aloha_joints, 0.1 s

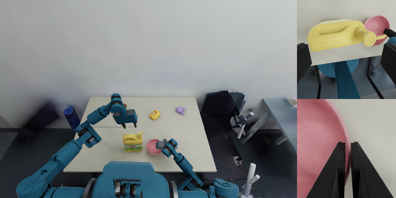R joints 124 -96 46 98 12 -107 -129, 459 -185 64, 34 14 -93, 0 -99 -15, 5. L joints -153 -101 142 -87 -57 114 -78, 489 69 314, 1 -21 -98, -1 -98 21, 72. Camera -121 -49 1255, 68 -1 -73, 2 -100 3
[-2.677, -1.760, 2.479, -1.519, -0.991, 1.994, -1.356, 1.00, 2.165, -1.675, 0.806, 1.714, 0.205, -1.860, -2.254, 0.07]

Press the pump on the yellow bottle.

[-2.677, -1.763, 2.481, -1.517, -0.992, 1.994, -1.354, 1.00, 2.160, -1.672, 0.803, 1.717, 0.200, -1.853, -2.256, 0.00]
